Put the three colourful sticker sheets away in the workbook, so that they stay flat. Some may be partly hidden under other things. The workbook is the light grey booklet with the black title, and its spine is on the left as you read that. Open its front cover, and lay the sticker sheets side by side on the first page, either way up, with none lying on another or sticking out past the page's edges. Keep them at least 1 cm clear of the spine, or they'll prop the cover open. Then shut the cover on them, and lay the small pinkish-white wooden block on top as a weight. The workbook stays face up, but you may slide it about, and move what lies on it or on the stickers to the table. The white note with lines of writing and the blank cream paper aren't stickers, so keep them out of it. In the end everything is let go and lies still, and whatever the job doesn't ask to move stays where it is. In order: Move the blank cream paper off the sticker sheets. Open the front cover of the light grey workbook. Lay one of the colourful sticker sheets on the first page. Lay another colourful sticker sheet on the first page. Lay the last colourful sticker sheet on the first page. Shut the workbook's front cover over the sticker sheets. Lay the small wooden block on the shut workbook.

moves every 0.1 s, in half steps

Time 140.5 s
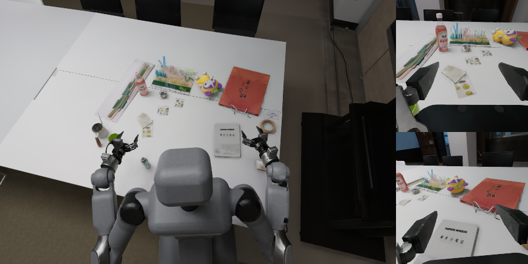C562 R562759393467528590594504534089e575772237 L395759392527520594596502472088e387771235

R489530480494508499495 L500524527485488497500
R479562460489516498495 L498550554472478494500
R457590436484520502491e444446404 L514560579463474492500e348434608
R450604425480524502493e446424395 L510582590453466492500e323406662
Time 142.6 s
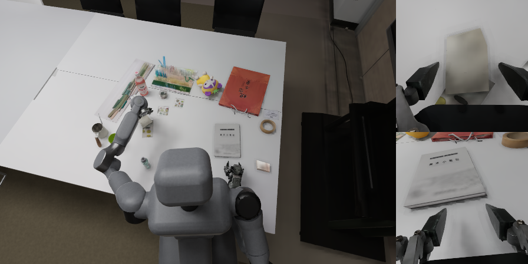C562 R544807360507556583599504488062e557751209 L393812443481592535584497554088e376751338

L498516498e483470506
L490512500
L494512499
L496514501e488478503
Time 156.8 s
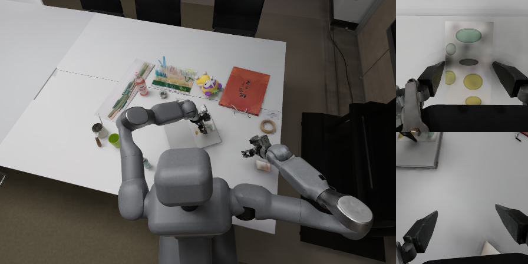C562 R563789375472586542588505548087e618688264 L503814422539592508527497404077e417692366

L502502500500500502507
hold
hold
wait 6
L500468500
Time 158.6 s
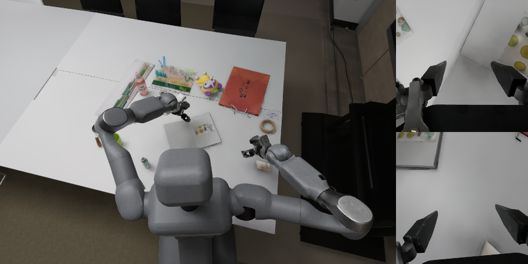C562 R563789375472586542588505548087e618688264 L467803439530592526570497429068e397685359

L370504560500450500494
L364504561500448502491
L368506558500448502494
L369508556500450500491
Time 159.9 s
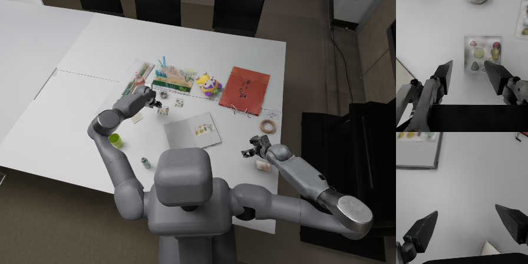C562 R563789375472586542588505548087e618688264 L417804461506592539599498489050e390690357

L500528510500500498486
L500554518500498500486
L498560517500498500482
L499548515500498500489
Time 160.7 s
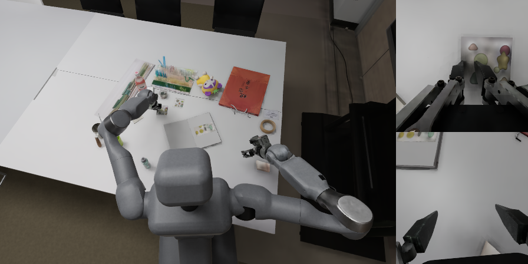C562 R563789375472586542588505548087e618688264 L417817465507592539600497490013e397697362

L495506497498500500482
L499502496498500500492
L500502498500500500492
L502502498500500500492
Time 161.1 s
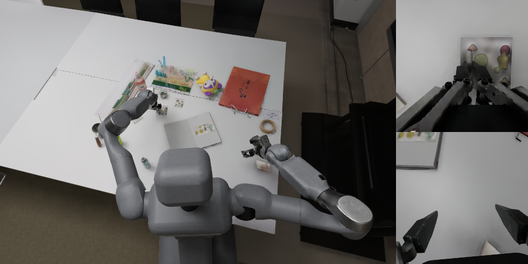C562 R563789375472586542588505548087e618688264 L417817465506592539600497491008e397697362

hold
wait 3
L507464494
L514428489
L523386493
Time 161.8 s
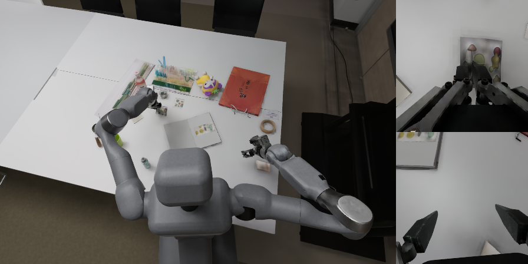C562 R563789375472586542588505548087e618688264 L418809462506592538600498491008e395691360

L531368491
L551388478502512500492
L566414465502520500492
L589460439502530500492
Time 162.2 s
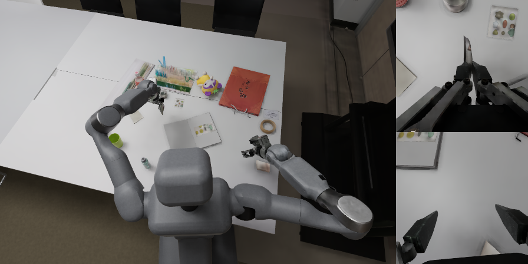C562 R563789375472586542588505548087e618688264 L429789456509592538598498482008e394677354

L605486427502538500492
L616504415498542498492
L619500418500542498492
L620500422502542498492
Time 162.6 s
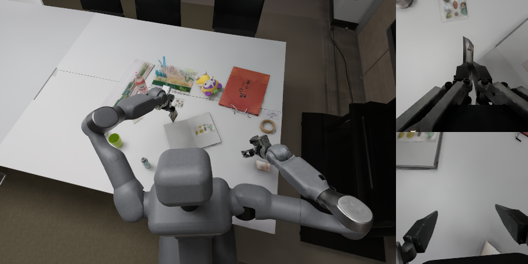C562 R563789375472586542588505548087e618688264 L451789440520592534589498454008e395671352

L619502420500544498492e536466498
L617502419500544498492e545466500
L609500420502542502492
L611502420500540500492
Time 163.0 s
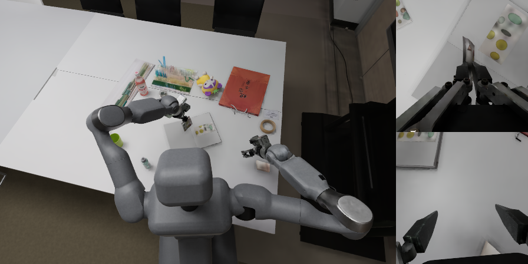C562 R563789375472586542588505548087e618688264 L475791423529592526571498430008e402667352

L619500418500542498492
L617500420502542498492
L615502419502542498492
L617502419500544498492
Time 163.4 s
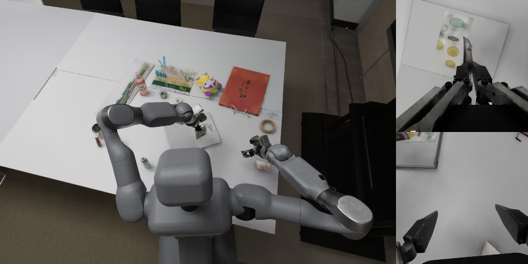C562 R563789375472586542588505548087e618688264 L499792406536592516546497411008e412666355

L617502419500544500492
L591518447502532500492
L564534475502524498492e533540528
L522554518500512498492e509560533
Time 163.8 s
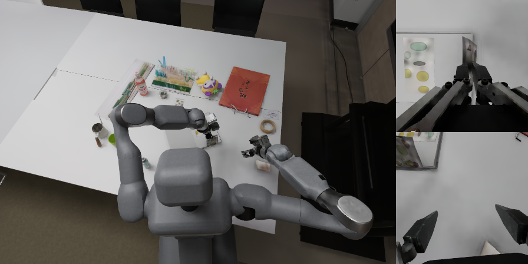C562 R563789375472586542588505548087e618688264 L514797396538592508526498403008e421670359

L502564545
L489562560
L486554558
L489542552e496550517
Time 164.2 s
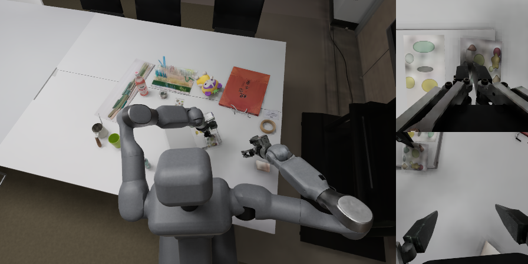C562 R563789375472586542588505548087e618688264 L512809406538592507525497403008e422681364

L490536545e493548516
L499518525
L503502512
L505496505
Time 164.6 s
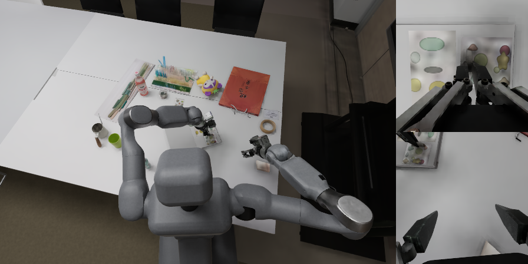C562 R563789375472586542588505548087e618688264 L511813410538592507526497403008e422686365

L505496505
L505496505
L505496505
L505496503
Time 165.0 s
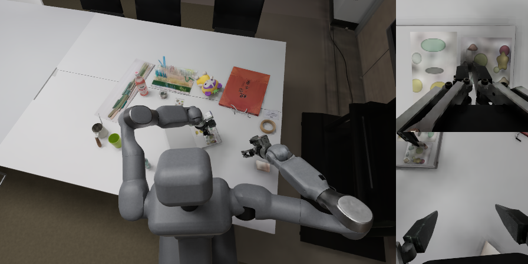C562 R563789375472586542588505548087e618688264 L511813410538592508526497403008e422686365

hold
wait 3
L500500500500500500514
L500500500500500500511
L500500500500500500508
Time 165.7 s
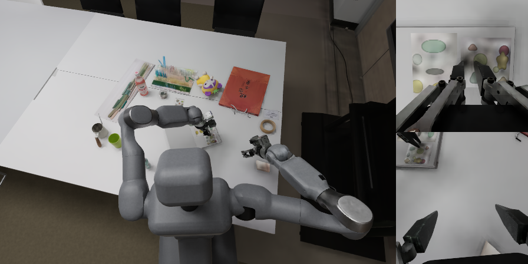C562 R563789375472586542588505548087e618688264 L511813410539592508525497403017e422686365

hold
hold
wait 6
L500468500
L500434500
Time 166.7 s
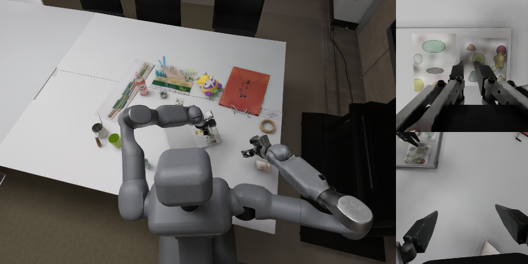C562 R563789375472586542588505548087e618688264 L511809410538592507525497403018e421684365

L477430534502484498500
L450450562503470497500
L422482591505456497510
L413500607505448497510
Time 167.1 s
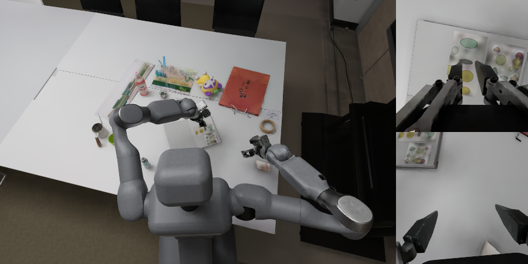C562 R563789375472586542588505548087e618688264 L501800425538590519548499412023e414681362

L404512612505446497513
L406514609505446497508
L404514612505446495511
L404512614505446495508
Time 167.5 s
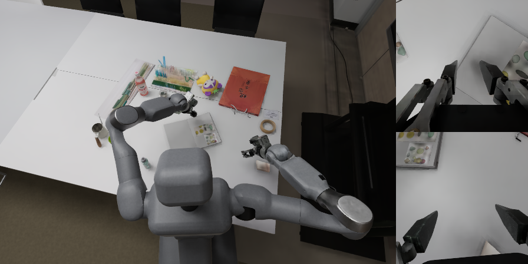C562 R563789375472586542588505548087e618688264 L481802448530588536578499437037e408688363

L403510614505446497511
L406508613507446496507
L419508598507452496508
L432508581505460497505e507550511
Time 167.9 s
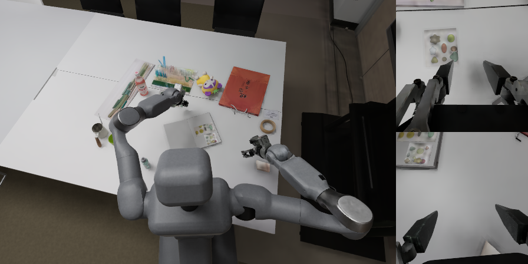C562 R563789375472586542588505548087e618688264 L463804469517586549595499469047e408695365

L465504545502480498500e503534505
L489502515500494498500
hold
hold
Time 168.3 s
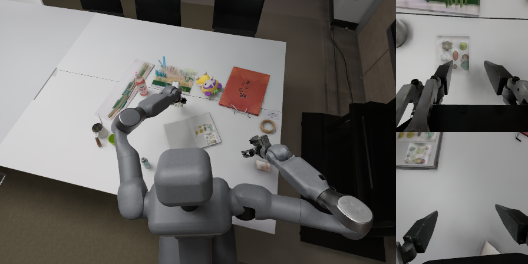C562 R563789375472586542588505548087e618688264 L460804473515585550597498474049e409699366

hold
hold
L503526514500500500487
L507550529500500500487
L504558526498500500482
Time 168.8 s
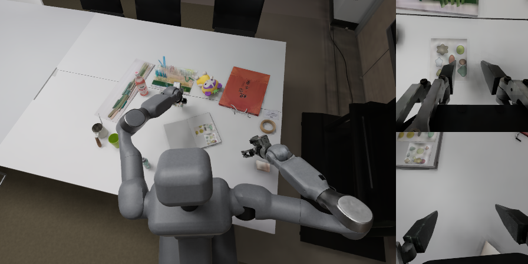C562 R563789375472586542588505548087e618688264 L462810476516585550596498473037e413704367

L495548524498498500489
L491532516500498502493
L493526506
L496514501500500500471
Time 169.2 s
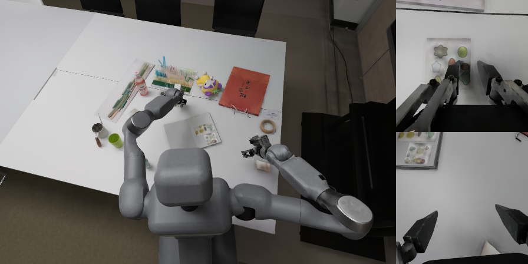C562 R563789375472586542588505548087e618688264 L461816479515585550597498474023e417710368

L498506500500500500472
L498504498500500500483
L498502498500500500492
L498502498498500500492
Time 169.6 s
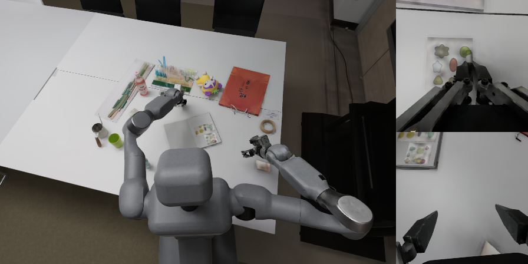C562 R563789375472586542588505548087e618688264 L462817479515585550596498474008e417710368

L496502499498500500492
hold
hold
hold
hold
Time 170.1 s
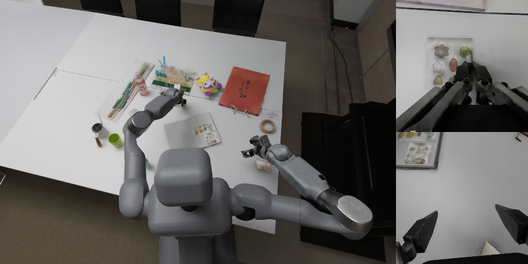C562 R563789375472586542588505548087e618688264 L461817479515586549597498474008e417709368

L499466494
L498430490
L502390491502502500492
L510376488502506500492
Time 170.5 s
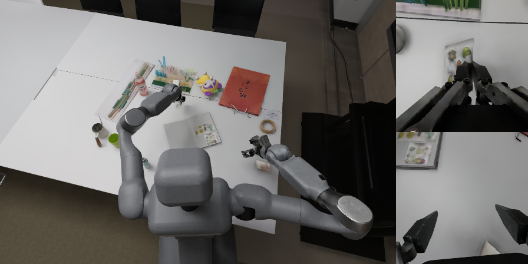C562 R563789375472586542588505548087e618688264 L461803476515586549596498473008e412701367

L531402475502524500492
L548434467502538500492e476452485
L563476451500552500492
L575492448500562498492
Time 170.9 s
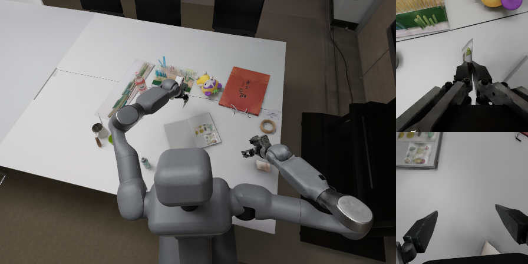C562 R563789375472586542588505548087e618688264 L473791468531585542583498444008e409691364

L576500446500564500492
L577500448500564502492
L582500447500566500492
L577500452500566500492
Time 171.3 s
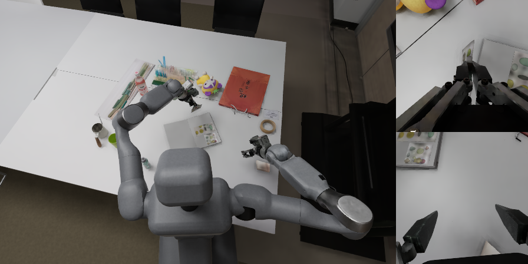C562 R563789375472586542588505548087e618688264 L491792455547586521545497411008e414690365

L556520459502548502492
L543538462502532500492
L527560449498518500492e487534507
L521568448e472540504
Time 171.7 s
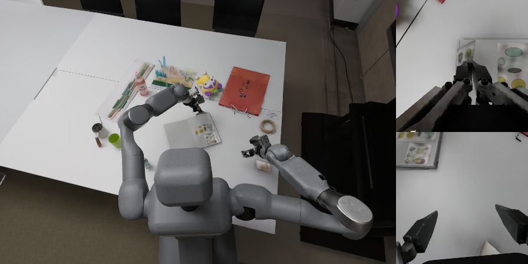C562 R563789375472586542588505548087e618688264 L499801446549586512526499403008e418694367

L524560443
L524550441
L520540451
L516534460
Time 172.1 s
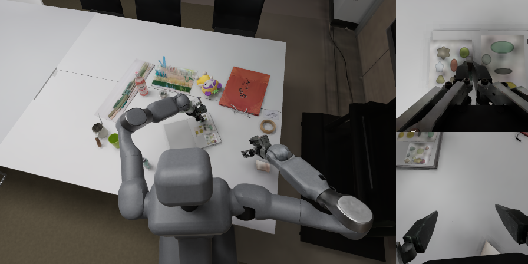C562 R563789375472586542588505548087e618688264 L503812436550586511525498403008e414698367

L510516479e484518500
L505502493e487512499
L503494503
L503496503
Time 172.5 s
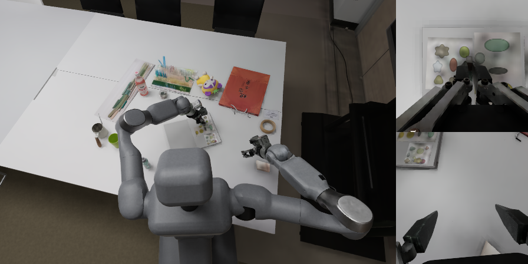C562 R563789375472586542588505548087e618688264 L503814434550586511525497403008e413700367

L503496503
L503496503
L501496504
hold
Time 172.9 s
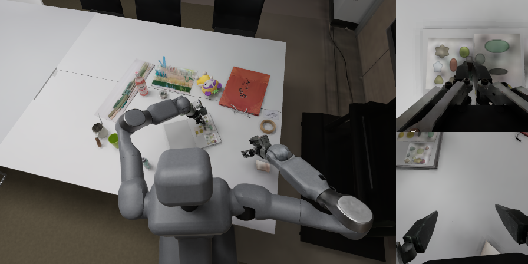C562 R563789375472586542588505548087e618688264 L504813434550586511525498403008e413700367

hold
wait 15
L500498500500498500492
L500496500500496500492
L500498500500496500514
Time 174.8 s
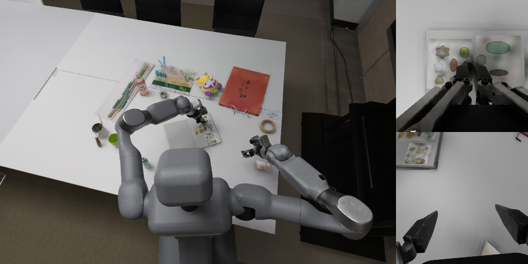C562 R563789375472586542588505548087e618687264 L504812435550586512527498404009e412700367

Re497488505 L502500498500498500509
Re497488505 L500502498500500500506
hold
hold
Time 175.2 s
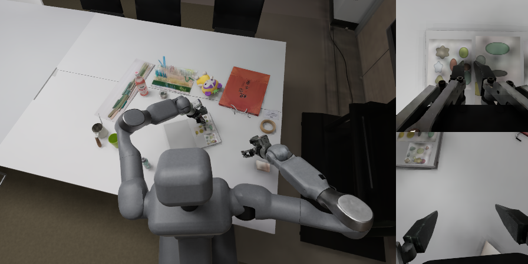C562 R563789375472586542588505548087e618687265 L504812435550585512527498404017e412699367

hold
R461500509498502500500 L500470498
R420498520498506500500 L500438498
R369494529498504502500 L485406507502496500515
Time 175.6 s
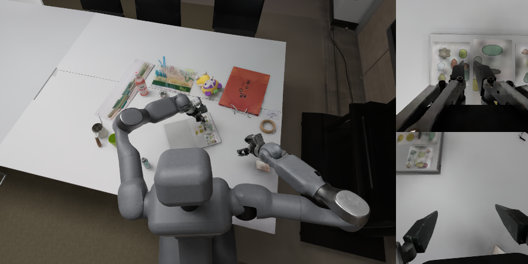C562 R555790377476588542590504543087e620695274 L503804434550586512528498404018e409695365

R350490534498504500500e525628638 L469396509502492500515
R338488534500504502500e502644672 L426418517502482500517
R336494528496504501500 L396444521500474500509
R337494524500504500500 L376462522498468500511
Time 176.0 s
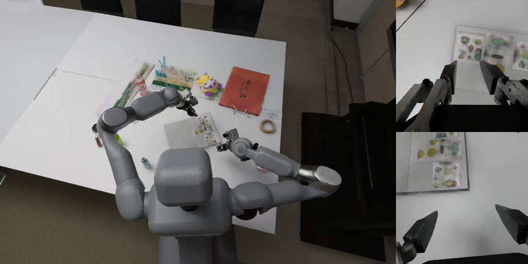C562 R526790383481589542594504535087e618721307 L486789439548585520542498409037e397686359

R338500516501506504500 L378460521500470500508
R343516494498508502500 L376460522500470502511
R347524485498510502500 L374460524500468502508
R345534467499510504500 L377460526502470500511
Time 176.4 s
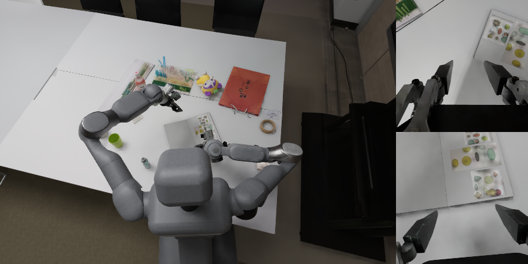C562 R496793382483588544597506525087e595735342 L459781444542585531562498421050e383682350

R351536466500512502500e332402667 L373460526500470500507e457470454
R373544465505510497500e313386644 L390466521500472500508e473466463
R388550468511512495500 L404470521502476502505
R423566456514512497500 L447486510500488502500
